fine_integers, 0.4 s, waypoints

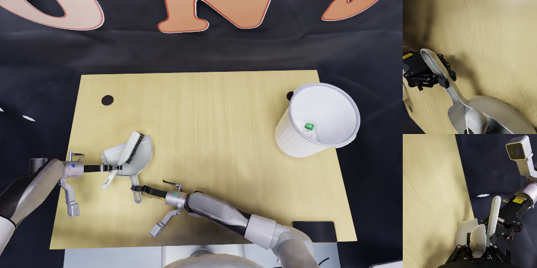R 305 259 63, 25 96 -11, 18 7 98, 12. L 387 331 85, 17 -67 -72, 15 74 -65, 19. Camera 187 4 982, 35 -1 -94, -3 -100 0
30451,25921,6323,4728,22461,20494,1241,38669,33082,8453,1112,27328,-10522,1888

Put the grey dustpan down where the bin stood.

30437,25920,6323,4728,22462,20496,0,38509,33211,7560,1084,27373,-10513,44
